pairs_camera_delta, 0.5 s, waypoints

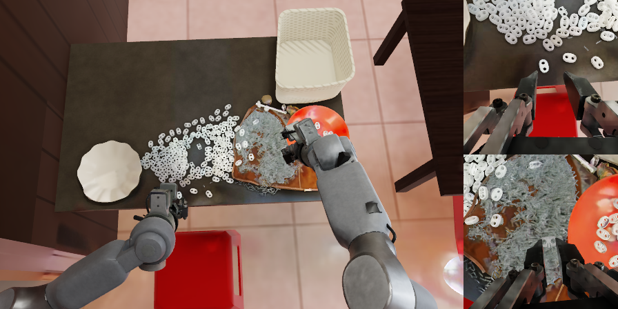R 157 -14 1164, -22 -6 97, 85 -51 16, 16. L -155 125 1123, 3 -20 98, 100 3 -3, 30. Camera 1187, 0 -31 -95

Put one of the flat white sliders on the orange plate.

R: position x=+79 y=+1 z=+19 rotation rx=+1.9 ry=+0.2 rz=+4.9 grip=-4 | L: position x=+10 y=-9 z=+9 rotation rx=-2.4 ry=+4.4 rz=+14.9 grip=-1
